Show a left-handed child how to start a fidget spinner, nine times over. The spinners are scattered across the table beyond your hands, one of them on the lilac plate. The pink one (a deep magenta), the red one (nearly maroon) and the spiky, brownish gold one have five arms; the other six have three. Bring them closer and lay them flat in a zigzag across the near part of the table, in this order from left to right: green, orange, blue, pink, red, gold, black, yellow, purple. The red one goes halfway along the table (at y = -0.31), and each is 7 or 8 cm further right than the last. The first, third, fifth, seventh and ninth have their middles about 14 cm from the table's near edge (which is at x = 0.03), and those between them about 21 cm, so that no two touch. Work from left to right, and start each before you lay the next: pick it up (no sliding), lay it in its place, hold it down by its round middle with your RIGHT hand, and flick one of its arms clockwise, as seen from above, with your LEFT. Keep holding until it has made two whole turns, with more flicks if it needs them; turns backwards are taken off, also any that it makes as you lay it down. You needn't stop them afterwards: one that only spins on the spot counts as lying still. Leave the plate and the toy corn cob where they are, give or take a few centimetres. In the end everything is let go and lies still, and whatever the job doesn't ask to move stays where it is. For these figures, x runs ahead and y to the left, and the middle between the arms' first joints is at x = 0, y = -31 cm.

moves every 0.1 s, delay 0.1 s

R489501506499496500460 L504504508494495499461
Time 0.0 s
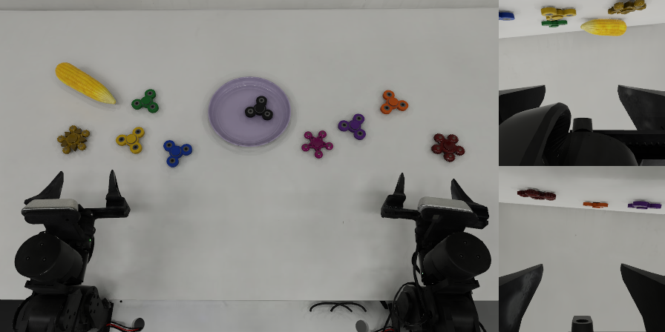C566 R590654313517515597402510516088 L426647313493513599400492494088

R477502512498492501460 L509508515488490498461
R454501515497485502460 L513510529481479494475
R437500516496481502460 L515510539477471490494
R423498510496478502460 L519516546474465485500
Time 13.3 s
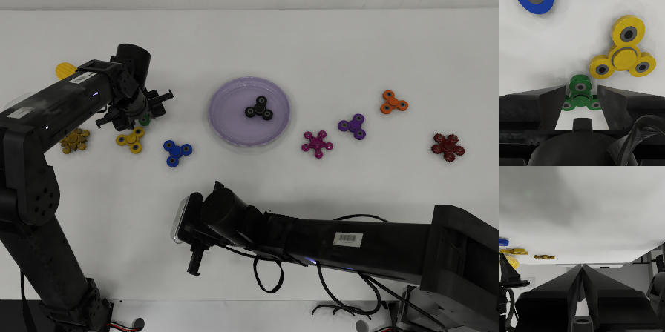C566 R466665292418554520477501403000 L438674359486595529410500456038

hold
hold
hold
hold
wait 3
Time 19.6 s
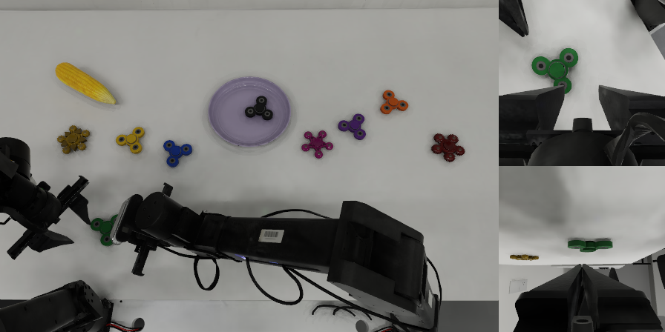C566 R441668292418555519477501403000 L420666287521597486443500418041

R489501500 L500501496500500500460
R477501501 L501502492501500500460
R468507500 L501506491500500500473
R465513499 L501510493500500500494
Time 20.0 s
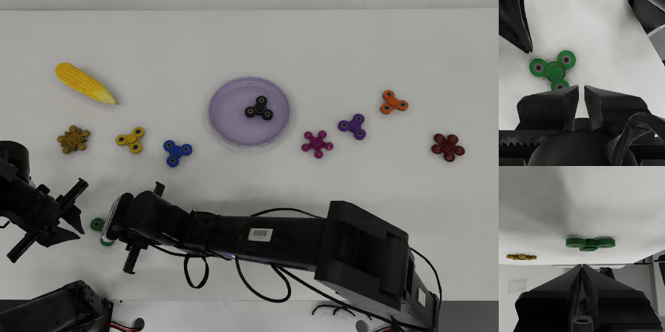C566 R435668293418554520477501403000 L420666286521597486444500417003

R478516499 L500513497
R491515499 L499514500
R497511500 L499514501
R499511500 L499513501
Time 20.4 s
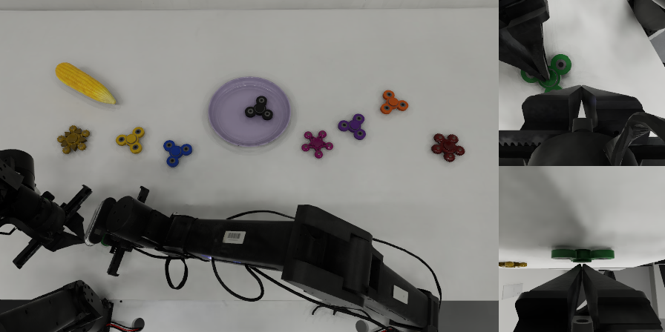C566 R428673293418554519477501403000 L420671284521597486444500417000

R501511500 L499508501
R502510499 L499504501
R503510499499499497500
R504510499499499496500
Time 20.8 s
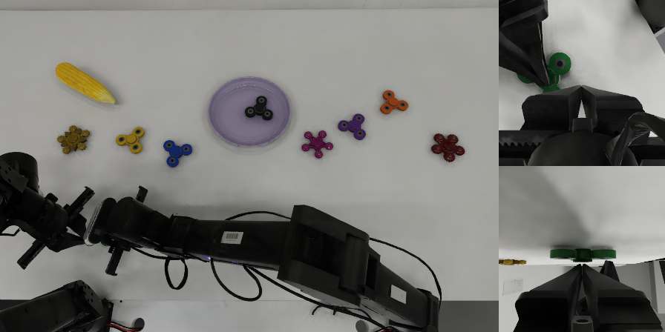C566 R427673293417552520477501403000 L420673285521597486444500417000

R504510498499500496500
R504510498499500496500
R504510499499500497500
R503509499
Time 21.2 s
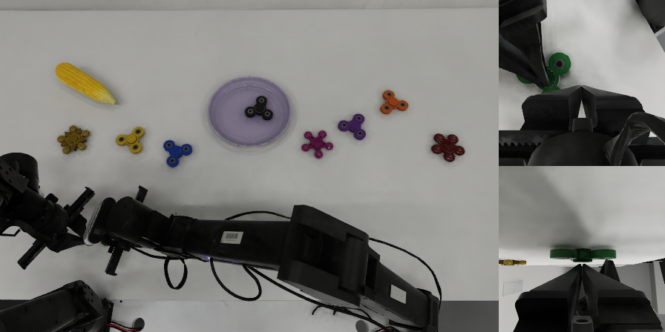C566 R427673293417552520477501403000 L420673285521597486444500417000

R503508498
R503507499
R503508499 L503500531
R503508499 L505500563
R503507499 L499487561
R503508499 L492473538
R503508499 L494478511
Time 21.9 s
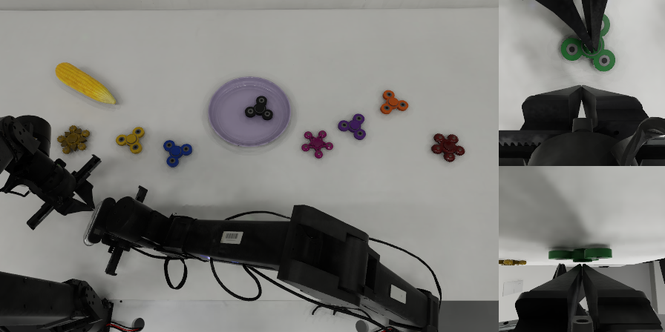C566 R427673293417552520477501403000 L419670303520597487443501418000

R503508499 L499492500
R503508498 L501499497
R503508498
R503507499
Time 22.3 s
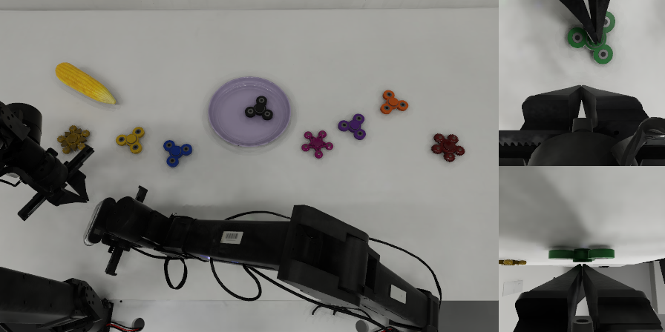C566 R426673293417552520477501403000 L418667305521597486444500417000

R503508499
R503508499
R503507499
R503508499
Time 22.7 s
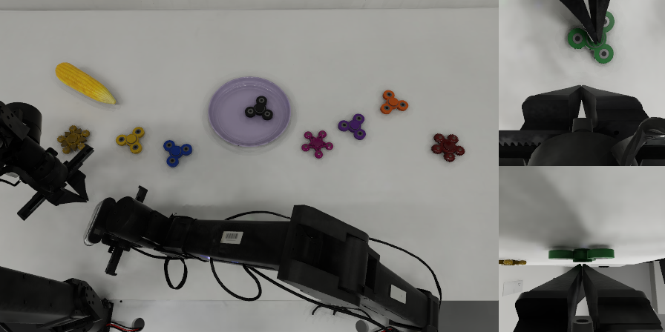C566 R426673293417552520477501403000 L418667305521597486444500417000

R503508499
R503508499
R503508499
R503508498
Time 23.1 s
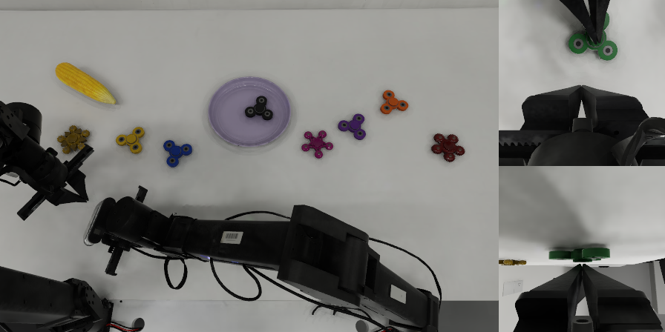C566 R426673293417552520477501403000 L418667305521597486444500417000

R503508498
R503508499
R503508499
R503508499
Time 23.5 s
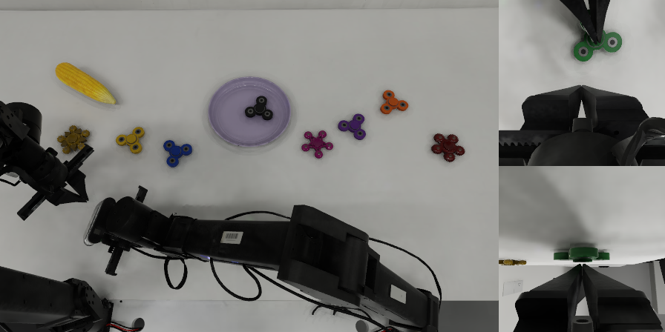C566 R426673293417552520477501403000 L418667305521597486444500417000

R503507499
R503508499
R503508499
R503508499
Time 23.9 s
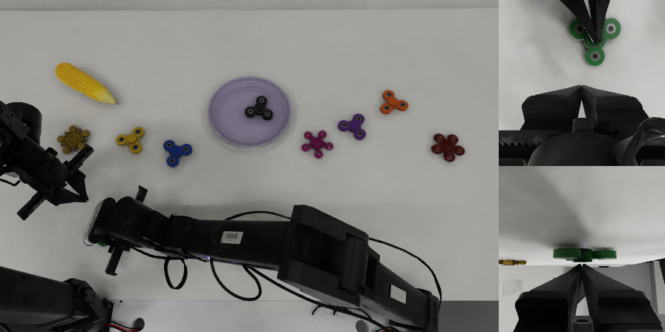C566 R426673293417552520477501403000 L418667305521597486444500417000

R503508499
R503508499
R503508499
R503508499
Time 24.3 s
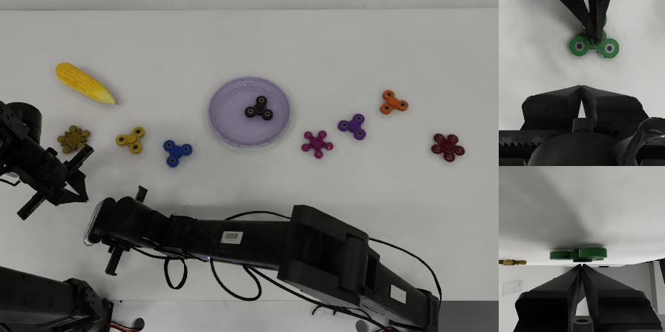C566 R426673293417552520477501403000 L418667305521597486444500417000

R503508499
R503508498
R503507499
R503507499
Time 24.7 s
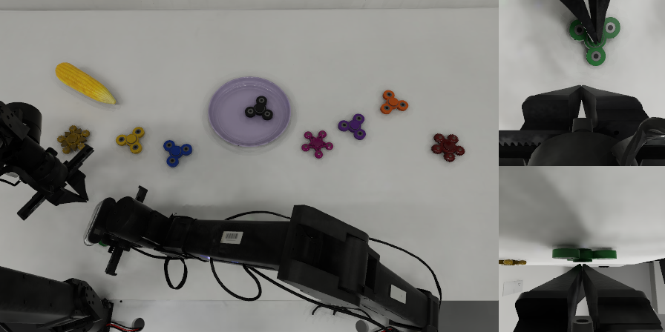C566 R426673293417552520477501403000 L418667305521597486444500417000

R503508499
R503508499
R503508499
R503508499
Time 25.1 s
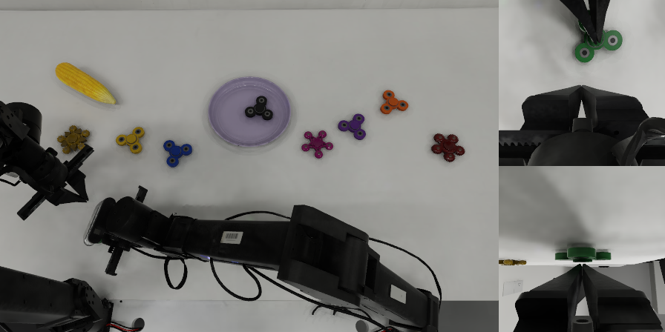C566 R426673293417552520477501403000 L418667305521597486444500417000

R503508499
R503507499
R503508498
R503508499
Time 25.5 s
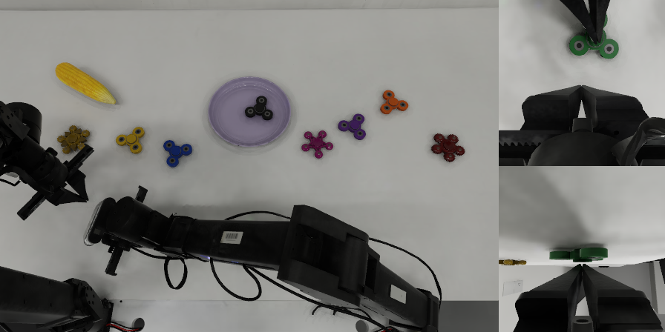C566 R426673293417552520477501403000 L418667305521597486444500417000

R503508499
R503508499
R503508499
R503508499
R503508499
R503507499
R503508499
R503508499
R503507499
R503507499
R503508499
R503508498
R503508499
R503508499
R503507499
R503507499
R503508498
R503508498
R503508499
R503508499
R503508499
R503507499
R503508499
R503508499
R503508499
R503508499
R503508499
R503507499
R503508499
R503508498
R503508498
R503507499
R503508499
R503508499
R503508499
R503508499
R503508499
R503508499
R503508499
R503508499
R503508499
R503508499
R503508499
R503508499
R503508499
R503508499
R503508499
R503507498
R503508498
R503508499
R503508499
R503508499
R503507499
R503508499
R503508499
R503507499
R503508499
R503508499
R503508499
R503508499
R503508499
R503508499
R503508499
R503508499
R503507499
R503508499
R503508499
R497495501
R491483502
R506478507500502498500
R521473511500505500500
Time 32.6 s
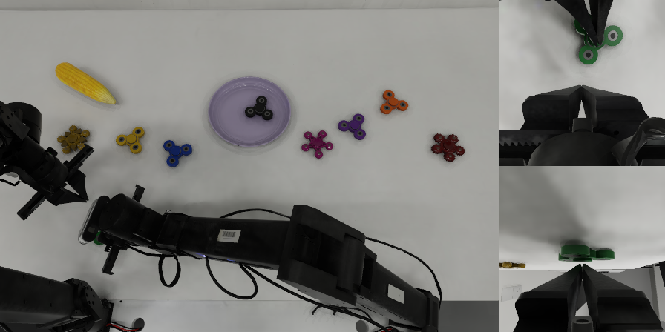C566 R427673293420557519477501403000 L418667305521597486444500417000

R541474520501509501500
R554478528501514502500
R561483532501516502500
R560484531501515503500
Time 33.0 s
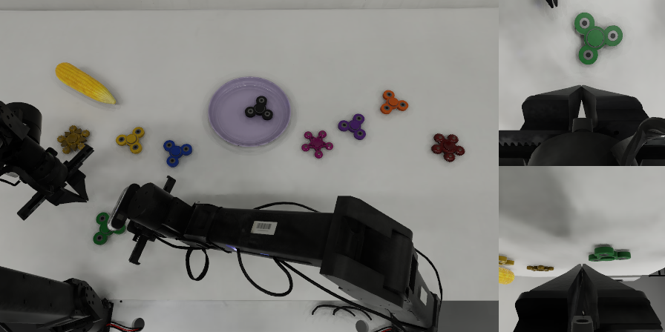C566 R446671300427563527466501406000 L418667305521597486444500417000

R559483531501515503500
R560483532500515503500
R561483531500515503500
R562485531501515502500
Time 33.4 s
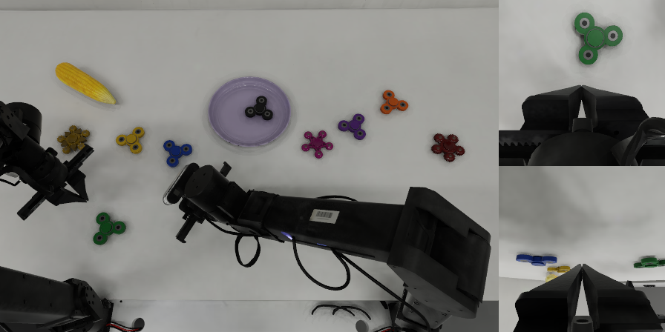C566 R472670311436566539449501414000 L418667305521597486444500417000

R562487530501515501500
R563487530501515501500
R564487531500514501500
R563487530500514501500
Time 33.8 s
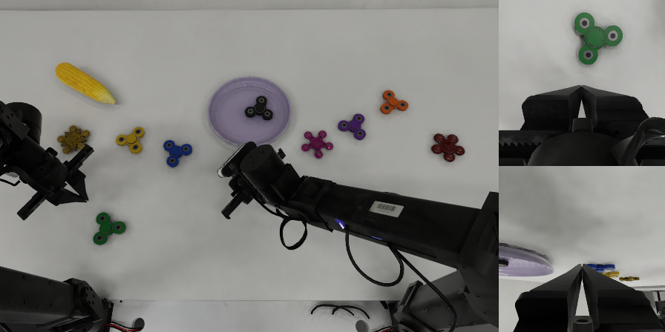C566 R498669321447569549433501426000 L418667305521597486444500417000

R562488529500513501500
R562489529501512501500
R563489529501512501500
R563489529501512501500
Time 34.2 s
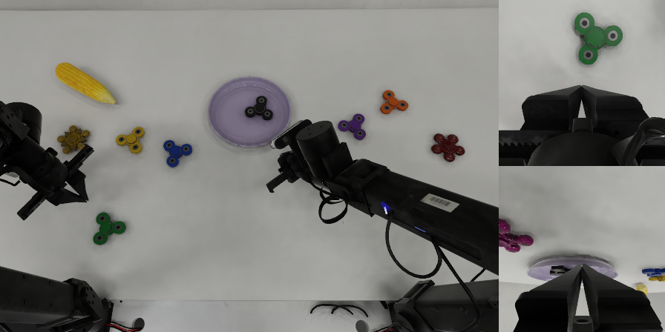C566 R525669332460572556419501441000 L418667305521597486444500417000

R562488529501512501500
R563488530501512501500
R562487532501512500500
R563487532501511500500
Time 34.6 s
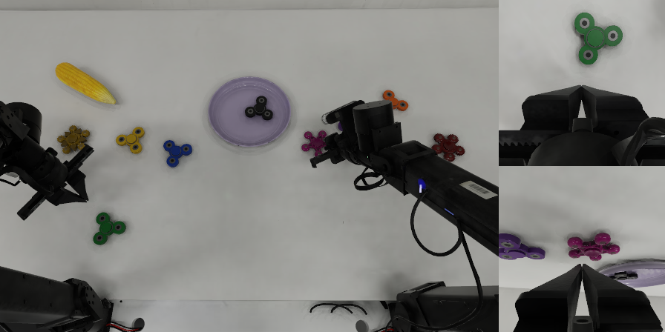C566 R551669342472576559409500458000 L418667305521597486444500417000

R560488530502511500500
R558488529502510500500
R541489524503507500500
R528490519503504500500
